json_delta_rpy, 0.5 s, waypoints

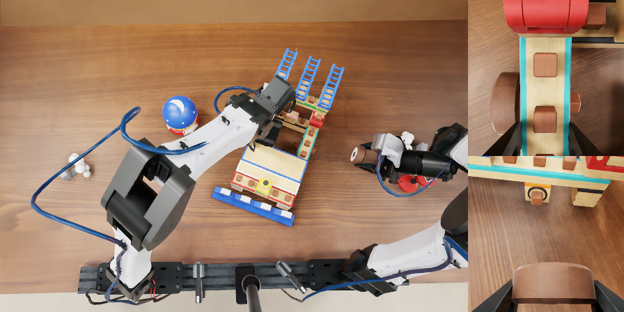R 282 -304 67, 33 69 -64, 93 -35 10, 51. L 358 -48 64, 29 -15 -94, -40 -91 2, 31. Camera 61 29 780, 30 -1 -95, -2 -100 0

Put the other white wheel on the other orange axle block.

{"right": {"position": {"x": -0.1, "y": 0.2, "z": -0.6}, "rotation": {"roll": -0.2, "pitch": -0.2, "yaw": 0.1}, "grip": 0.10}, "left": {"position": {"x": 8.2, "y": 9.9, "z": 8.0}, "rotation": {"roll": -0.4, "pitch": -0.9, "yaw": 2.5}, "grip": 0.00}}
